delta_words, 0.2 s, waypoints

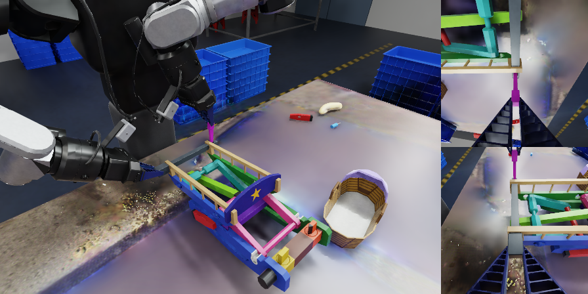R -161 459 509, 69 51 51, 65 -14 -75, 22. L -31 393 634, 30 95 8, -65 14 75, 11. Camera 550, 0 60 80, 100 0 0

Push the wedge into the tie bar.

R right 0 close 22 L down 3 tipaway 0 close 11
